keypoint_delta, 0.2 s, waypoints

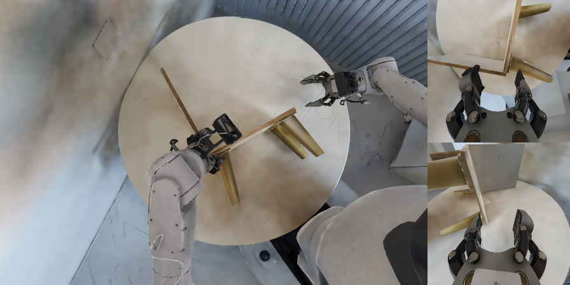R 286 1044 248, -97 14 -19, -20 -2 98, 70. L -5 899 67, 30 89 34, 62 9 -78, 71. Camera 1194, 0 100 9, 100 0 0

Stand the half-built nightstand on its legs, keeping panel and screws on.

R491518496517489476498491462 L535496517488504479507509482
